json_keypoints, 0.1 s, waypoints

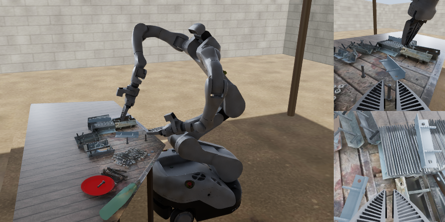R 487 -143 88, 37 -4 -93, -10 -100 1, 12. L 358 84 66, 66 -67 -33, -70 -71 4, 21. Base. Camera 841 1793 854, -31 -89 -34, -94 33 0
{"right": {"points": [442.0, -137.9, 199.0, 488.1, -127.0, 87.6, 485.0, -159.0, 87.8]}, "left": {"points": [278.8, 165.1, 105.9, 343.6, 69.6, 66.9, 372.7, 99.1, 65.4]}, "base": [0.0, 0.0, 0.000]}

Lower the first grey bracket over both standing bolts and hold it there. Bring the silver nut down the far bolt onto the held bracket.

{"right": {"points": [442.3, -134.6, 197.6, 488.5, -123.1, 86.1, 485.2, -156.2, 86.4]}, "left": {"points": [279.0, 172.4, 110.3, 341.9, 78.7, 64.1, 371.9, 110.1, 61.7]}, "base": [0.0, 0.0, -0.001]}
